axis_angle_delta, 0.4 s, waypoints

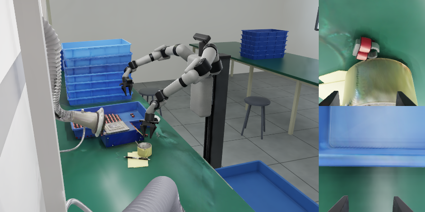R 418 -385 135, -2 42 -91, 100 5 0, 30. L 458 259 79, 21 28 -94, -78 63 1, 38. Camera 890 1714 818, -31 -89 -34, -94 33 0

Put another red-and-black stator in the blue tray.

right position: 0.0 0.0 0.0; rotation: -0.74 0.00 -0.67 0.1; gripper: 3.1
left position: 1.3 1.0 -6.2; rotation: -0.75 -0.66 -0.03 0.4; gripper: 4.0
